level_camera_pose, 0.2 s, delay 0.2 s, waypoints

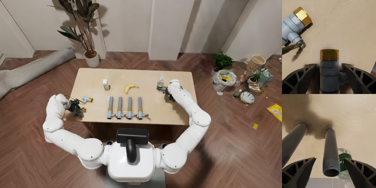R 263 1141 752, 1 91 42, -100 1 0, 53. L -505 1236 610, 33 93 18, 49 0 -87, 55. Camera 1273, 2 84 54, 100 -2 0
R566785438501591542400501500053 L374809402533593518549500413055

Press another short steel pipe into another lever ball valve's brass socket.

R565789439500591541400501500052 L375812403533593518548500412056
